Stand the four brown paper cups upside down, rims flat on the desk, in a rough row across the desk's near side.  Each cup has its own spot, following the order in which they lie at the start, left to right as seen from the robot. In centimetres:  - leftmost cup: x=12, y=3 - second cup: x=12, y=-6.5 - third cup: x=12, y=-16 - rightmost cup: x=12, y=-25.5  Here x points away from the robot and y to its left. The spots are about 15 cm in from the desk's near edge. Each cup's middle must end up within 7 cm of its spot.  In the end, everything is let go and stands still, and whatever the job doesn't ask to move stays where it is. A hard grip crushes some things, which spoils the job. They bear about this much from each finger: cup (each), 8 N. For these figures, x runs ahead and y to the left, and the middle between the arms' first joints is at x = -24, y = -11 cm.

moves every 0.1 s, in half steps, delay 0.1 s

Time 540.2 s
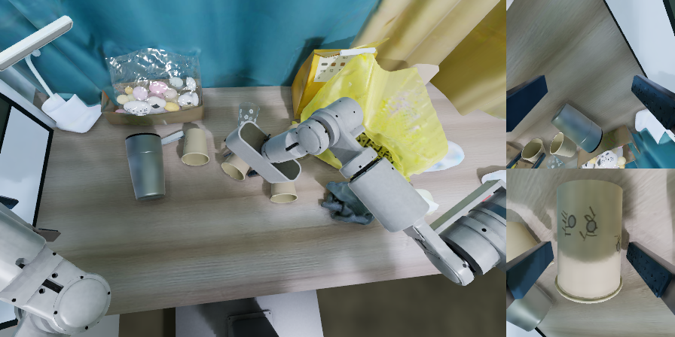C571 R506672310467593518578537450081e584596251 L410637267499600502417498556094e454598237

R498502500500500500495
R500500500500500500495
R500500500500500500495
R500500500500500500495
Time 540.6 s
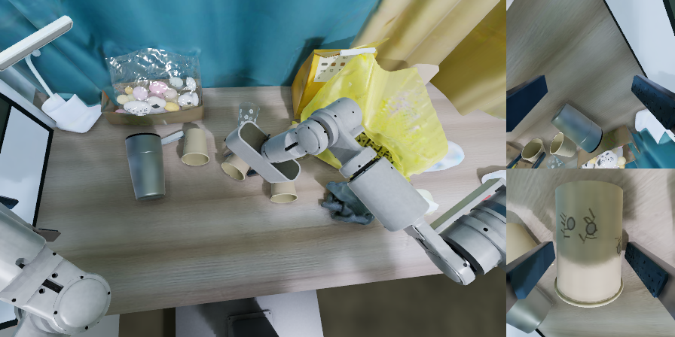C571 R506672311468593518578537449076e584595251 L410637267499600502417498556094e454598237

R500500498500500500495
R500500500500500500495
R500500500500500500495
R500500500500500500495
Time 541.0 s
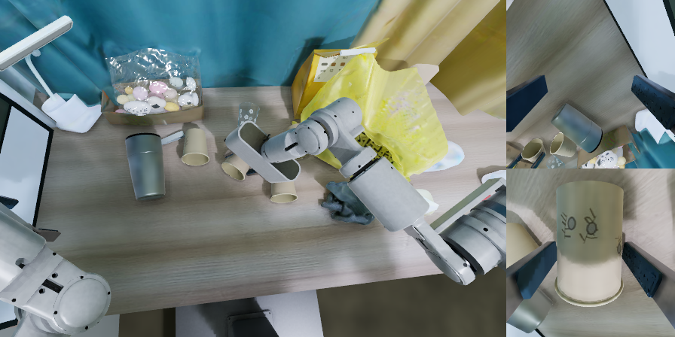C571 R506672311468593518578537450069e584595251 L410637267499600502417498556094e454598237

R500500500500500500495
R500500500500500500495
hold
hold
